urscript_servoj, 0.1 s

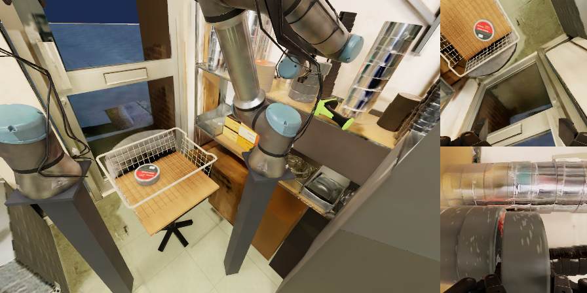R joints 23 -119 137 -12 74 -92, 350 -659 190, 62 -78 -11, 7 -8 99, 51. L joints 72 -127 112 -102 -83 -16, 365 419 322, 47 -1 -88, -1 100 -2, 88. Camera -479 -24 395, 76 -22 -61, -20 -98 10
servoj([0.3942, -2.0734, 2.3940, -0.2047, 1.2949, -1.6045]) # right
rq_move(106) # right
servoj([1.2630, -2.2206, 1.9548, -1.7780, -1.4422, -0.2878]) # left
rq_move(0) # left

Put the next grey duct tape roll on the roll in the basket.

servoj([0.3992, -2.0755, 2.3781, -0.1858, 1.2998, -1.6040]) # right
rq_move(221) # right
